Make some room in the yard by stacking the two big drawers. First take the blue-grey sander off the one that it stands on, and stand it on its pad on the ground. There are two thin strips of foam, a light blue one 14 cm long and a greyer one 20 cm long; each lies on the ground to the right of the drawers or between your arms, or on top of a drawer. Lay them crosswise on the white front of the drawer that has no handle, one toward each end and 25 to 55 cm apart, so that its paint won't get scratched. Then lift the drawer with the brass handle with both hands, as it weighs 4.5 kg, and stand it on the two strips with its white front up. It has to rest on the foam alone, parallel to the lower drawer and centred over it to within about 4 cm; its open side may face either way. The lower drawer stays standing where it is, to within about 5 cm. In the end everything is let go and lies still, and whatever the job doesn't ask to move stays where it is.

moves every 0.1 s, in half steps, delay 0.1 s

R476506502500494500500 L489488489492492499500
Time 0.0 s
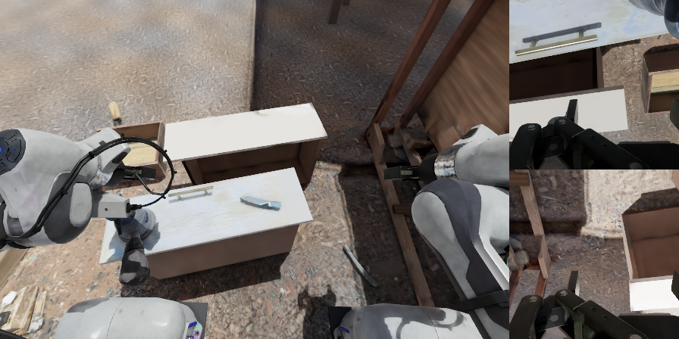C555 R593634333501588548400499502088e575592184 L414636341502588547400500505088e420592191

R450512503498488498500 L478476478486484497500
R406522505496470496500 L460468464473470495500
R368528509494456497500 L448464457463460494500
R344532509492440497500 L441472456455452492500
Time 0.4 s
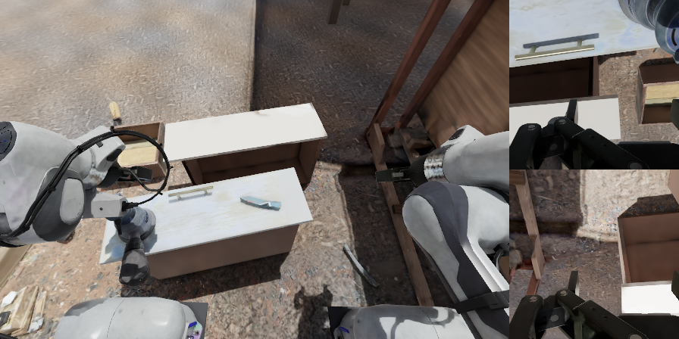C555 R584637334498589546400502492088e579591185 L411633335500593538400503494088e423590192

R334536510489430495500 L440480458449448491500
R338536512489424495500 L442492461449448491500
R343534515489422493500 L444498463449450491500
R349530519489422493500 L453502468459458492500
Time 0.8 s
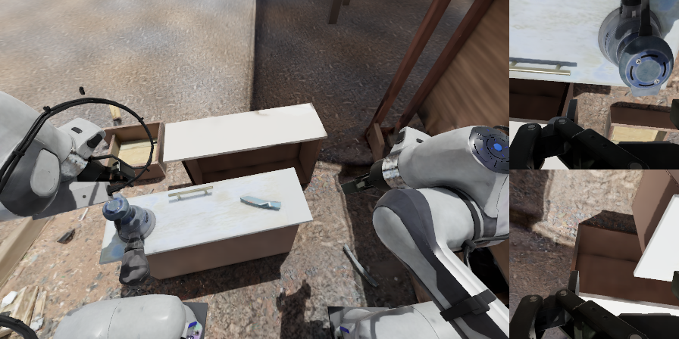C555 R564642333488591540408505462088e589588189 L403632327498598517404503472088e427584198

R351526523487422493500 L457504472467466493500
R352524525485422495500 L472502485480478496500
R350524527485422495500 L485498491490488497500
R344526527485422495500 L494494497494494499500
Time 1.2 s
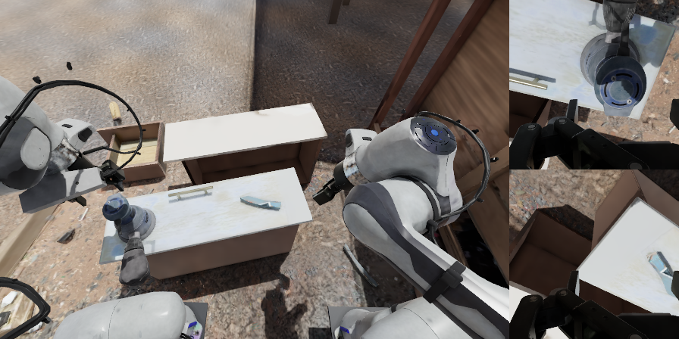C555 R543647334479594528430506429088e596579203 L397634323499600502410500457088e430578206

R336530528485422495500 L496492498
R336530528487430495500 L498490498
R340530530489440495500 L496490500
R368522529492456497500 L496492500
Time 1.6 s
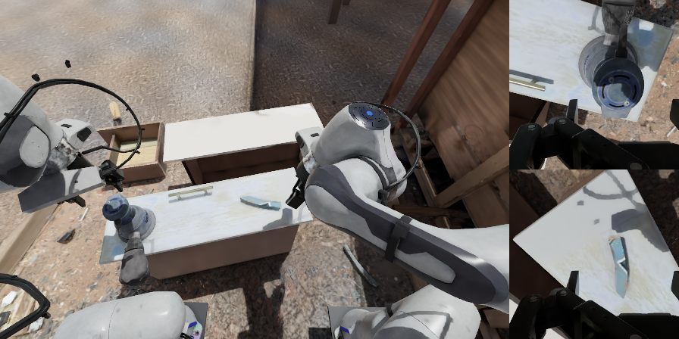C555 R521653335476596513462503408088e595570223 L397633322500600500410500456088e430577207

R394516526494468499500 L496496502
R434504521496480502500
R461496514498490504500
R479490508500494504500
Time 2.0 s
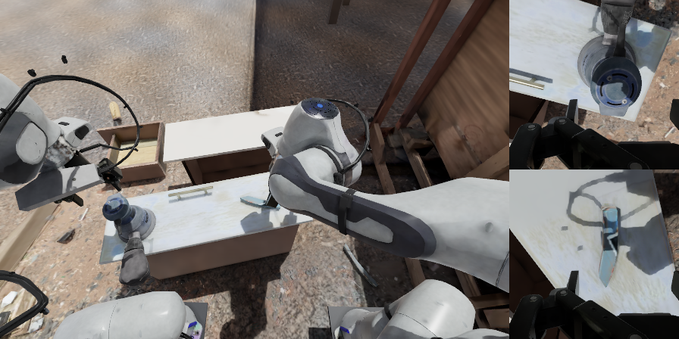C555 R507657337477597506477500403088e588565237 L397633322500600500411500455088e430577208

R486486503501496506500
R486486501501498506500
R488488501
R490490501
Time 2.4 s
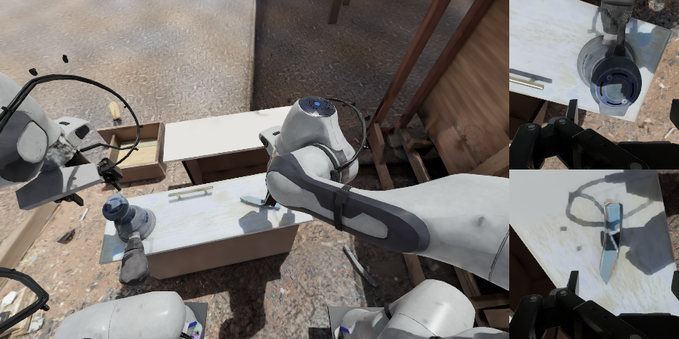C555 R506656338476597506478500402088e587565238 L396633322500600499411499455088e430576209

R492494501
R496496500
hold
hold
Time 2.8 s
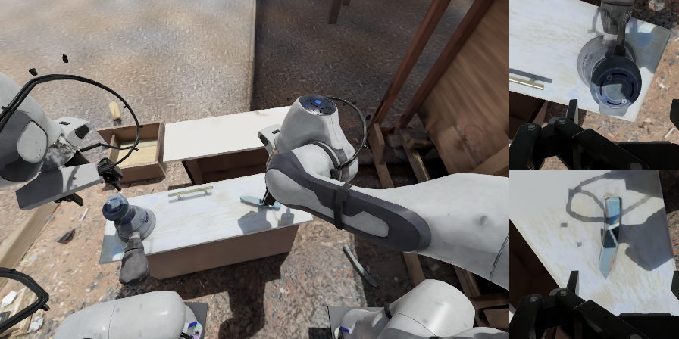C555 R505655338475597506479500402088e587565238 L396633322500600499411499455088e430576209

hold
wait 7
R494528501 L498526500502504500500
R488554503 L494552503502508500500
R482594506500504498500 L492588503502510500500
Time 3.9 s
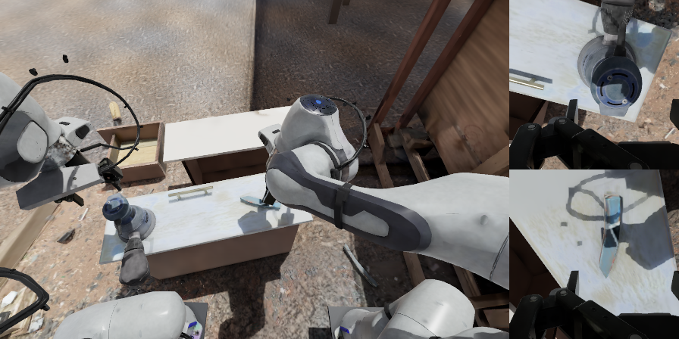C555 R504656338474596506478500402088e586565239 L397634322500600499411500455088e430576209

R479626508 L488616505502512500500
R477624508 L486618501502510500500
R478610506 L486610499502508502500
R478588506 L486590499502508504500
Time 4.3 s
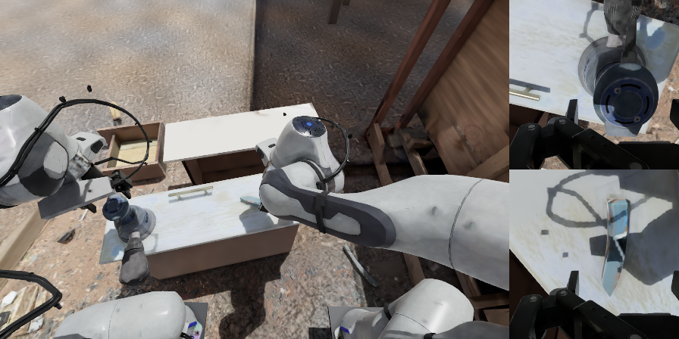C555 R502670339474596507477501403088e582564244 L397647323502600499409501458088e430577209

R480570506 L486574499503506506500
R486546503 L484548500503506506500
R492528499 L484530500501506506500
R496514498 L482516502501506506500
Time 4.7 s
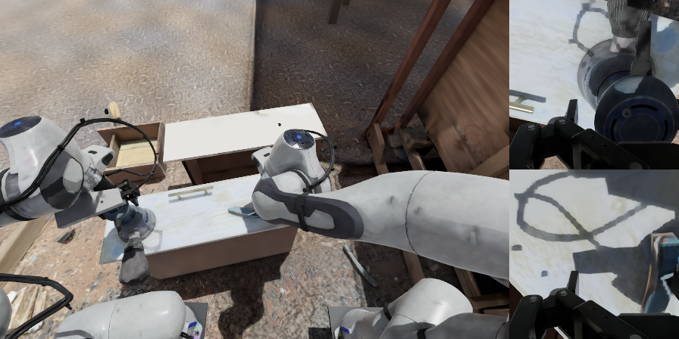C555 R499680340475597506476500403088e576564250 L397657323502600499409502458088e430577209

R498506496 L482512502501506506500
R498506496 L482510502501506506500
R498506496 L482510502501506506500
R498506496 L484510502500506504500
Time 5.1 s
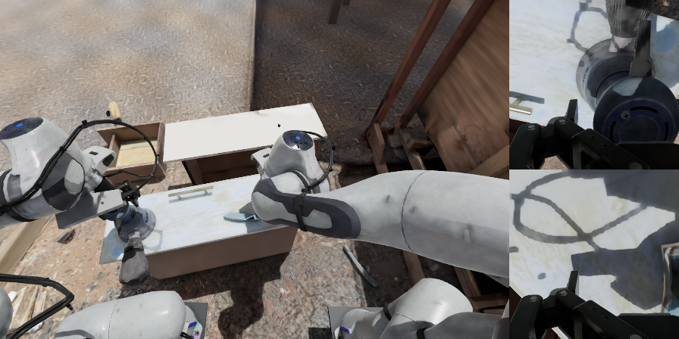C555 R499681340475597506476500403088e576564251 L397657323501600500409501459088e430577209

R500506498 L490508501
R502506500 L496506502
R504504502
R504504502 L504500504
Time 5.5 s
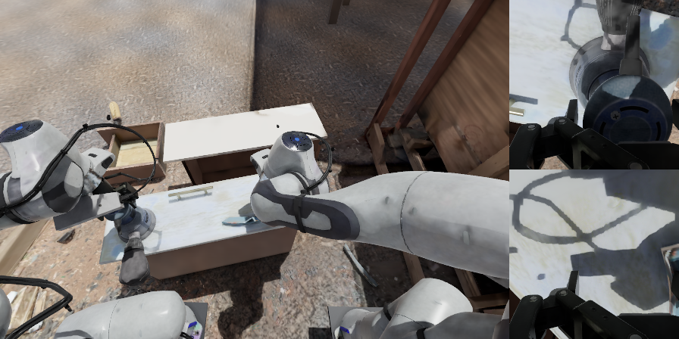C555 R498681340475597506477500403088e576564251 L395658323500600500408500461088e430577208

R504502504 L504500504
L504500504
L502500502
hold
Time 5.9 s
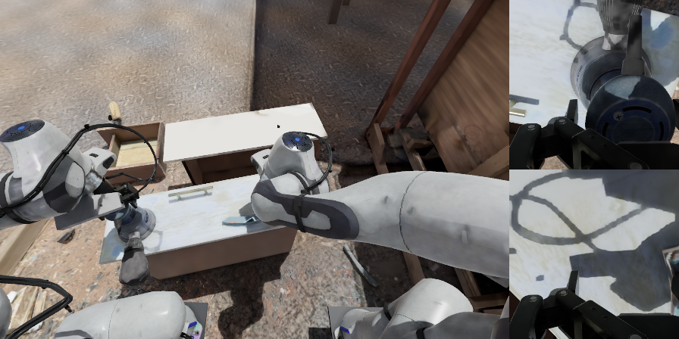C555 R499681340475597506477500403088e575564251 L395659323500600500408500461088e429577208

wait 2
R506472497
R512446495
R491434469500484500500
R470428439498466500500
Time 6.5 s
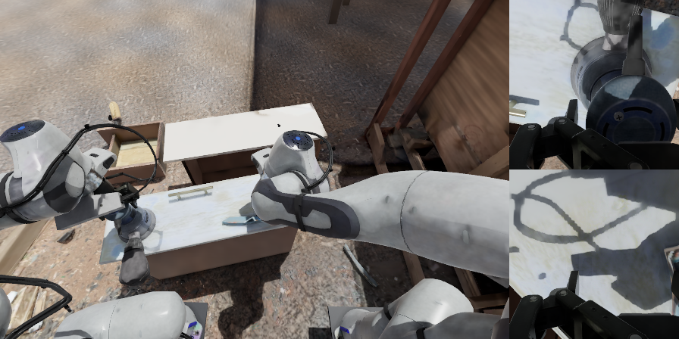C555 R499679340475597506478500403088e576564250 L395659323500600500408500461088e429576209

R445442413498452500500
R430460400498444500500
R434496416498456500500
R446524437498468500500
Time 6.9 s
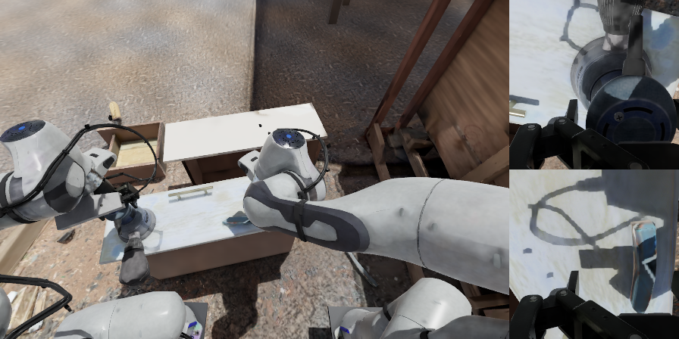C555 R489674329474597500502501400088e577564247 L395659323500600500408500461088e429576209

R466540463498482498500
R478554482498492498500
R487542495
R492526497
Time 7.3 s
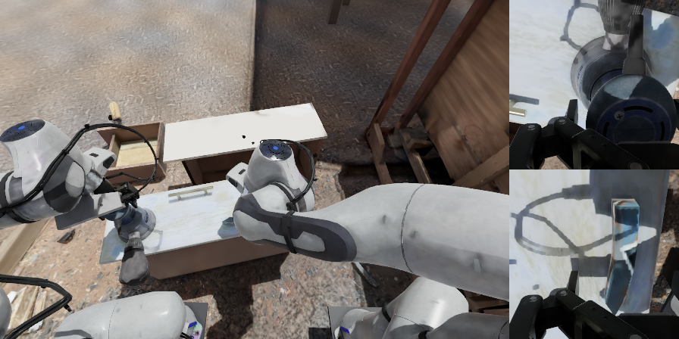C555 R486679325475597498509500400088e575564249 L395659323500600500408500461088e429576209

R494508497
R493496495
R493492495
R493492495
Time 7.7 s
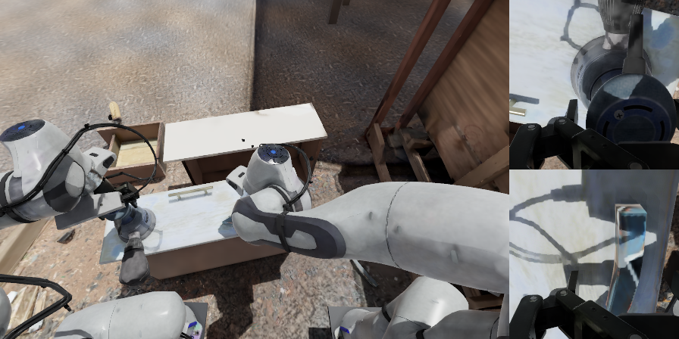C555 R485682325475597498509500400088e573564251 L395659323500600500408500461088e429576209

R494492497
R496492498
R500492500
R502494500
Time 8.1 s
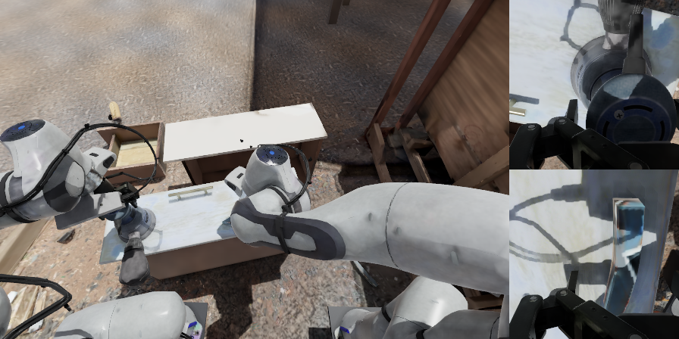C555 R484682324475597498510500401088e573564251 L395659323500600500408500461088e429576209

R502494500
R502496498
R502496498
R502496496
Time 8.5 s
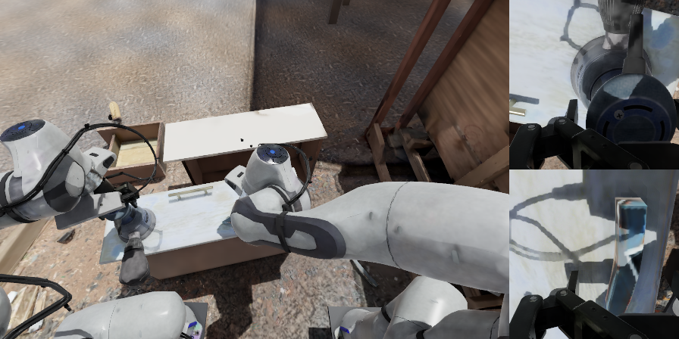C555 R484682325474597498510500400088e573564251 L395659323500600500408500461088e429576209

R502498496
R502498496
R504500496
R504500496
R504502496
R504502498
R504502498
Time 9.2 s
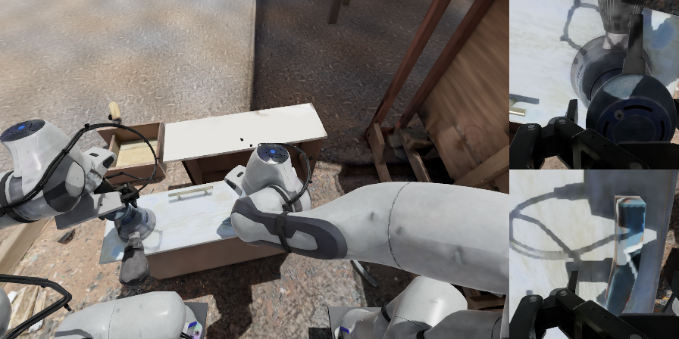C555 R484681324474597498510500401088e574564251 L395659323500600500408500461088e429576209

hold
hold
hold
R502500500500500500460 L500500500500500500460
R502500500500500500460 L500500500500500500460
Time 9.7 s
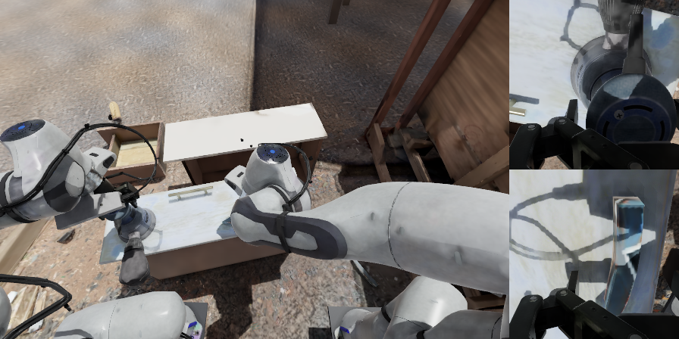C555 R484681324475597497510500400087e574564251 L395659323500600500408500461087e429576209

R502500500500500500460 L500500500500500500460
R502500500500500500460 L500500500500500500460
R502500500500500500460 L500500500500500500460
R500500500500500500460 L500498500500500500460
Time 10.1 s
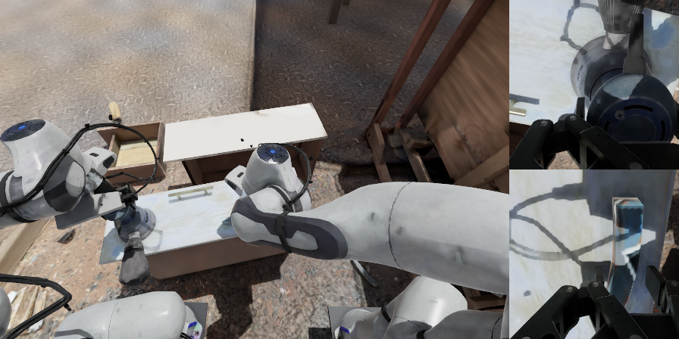C555 R485681324475597497510500400037e574564250 L395659323500600500408500461075e429576209

R500500500500500500472 L500498500
R500500500500500500482 L500498500
R500500500500500500482 L500498500
R500500500500500500483 L500498500
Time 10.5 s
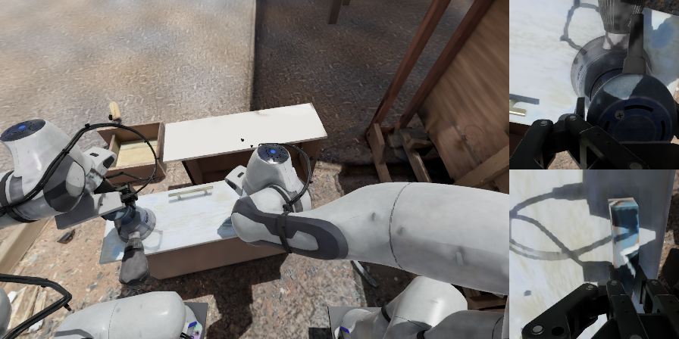C555 R485681324475597497510500400017e574564250 L395659323500600500408500461075e429576209

L500498500
L500498500
L500498500
L500498500
R500474500 L500486496
R500448500 L501472494
R511424533500516500490 L501458492
R523410566502532500490 L501446494
R543430614504544498490 L502436500506500501490
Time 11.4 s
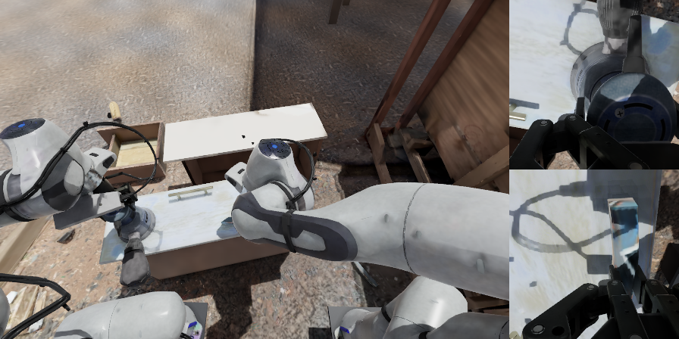C555 R485675324473596497506498400016e576564248 L396658321501600497408499461075e429576209

R559460647504550496490 L502426504508500503490
R565488667501554494490 L504410502510500503490
R566506676501556492490 L508398497510500503490
R558516683499556492490 L494376480512500501490
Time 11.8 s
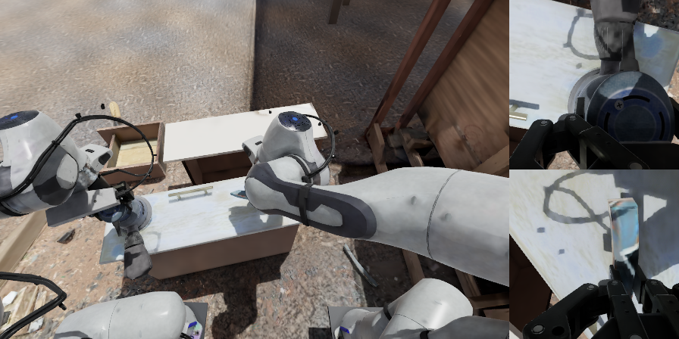C555 R494666342471596505479499402016e578564248 L395653320500600494408498461075e429576209

R553520690499558492490 L480360464512500501490
R549522694501558492490 L434376444514500501490
R550520698501560490490 L389402429516502500490
R550520700503560490490 L352442420516502500490
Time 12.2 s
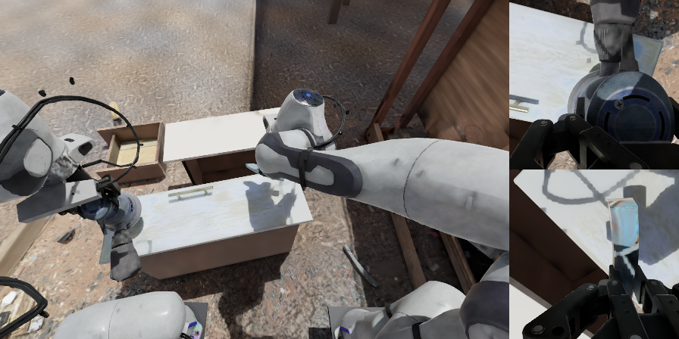C555 R506665368475596512446497416016e572565259 L389638314500600494409498460075e429578206

R550518700503560492490 L337472419514502501490
R550516700503560492490 L342504429512504501490
R552516700501558492490 L350522444512504503490
R554514698501556490490 L361550471513506505490
